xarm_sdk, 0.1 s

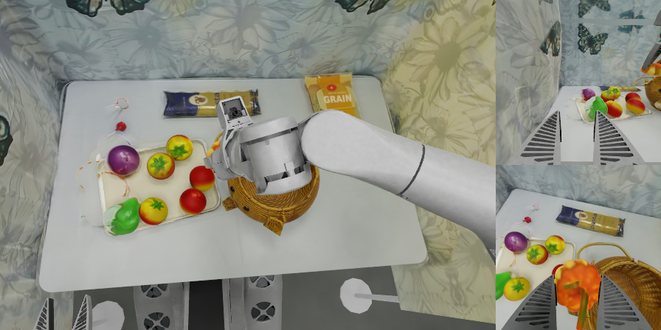R 562 -65 194, 38 13 -92, 29 -96 -2, 78. L 280 263 134, 98 0 -17, 0 -100 0, 61. Camera 297 -37 829, 35 -11 -93, -8 -99 9
right.set_servo_cartesian([561.7, -64.6, 194.0, -178.8, -23.5, 16.2])
right.set_gripper_position(549)
left.set_servo_cartesian([279.8, 263.5, 133.7, 179.5, -79.9, 0.7])
left.set_gripper_position(429)

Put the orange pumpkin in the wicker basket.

right.set_servo_cartesian([568.3, -139.6, 196.6, -179.5, -23.7, 12.5])
right.set_gripper_position(442)
left.set_servo_cartesian([279.8, 263.5, 133.8, 180.0, -79.9, 0.3])
left.set_gripper_position(428)
